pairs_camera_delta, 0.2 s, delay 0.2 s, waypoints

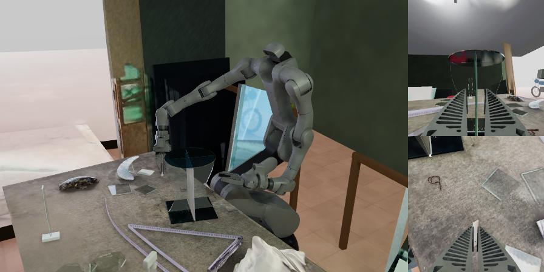R -244 207 2099, 0 100 1, -100 0 -1, 8. L 92 202 1767, -93 -17 -32, -25 -32 91, 39. Camera 959, 0 -94 -34

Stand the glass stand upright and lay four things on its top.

R: position x=-1 y=-6 z=-3 rotation rx=-0.5 ry=+0.4 rz=+0.1 grip=-3 | L: position x=+1 y=+1 z=+1 rotation rx=+0.2 ry=+0.3 rz=-0.4 grip=+1
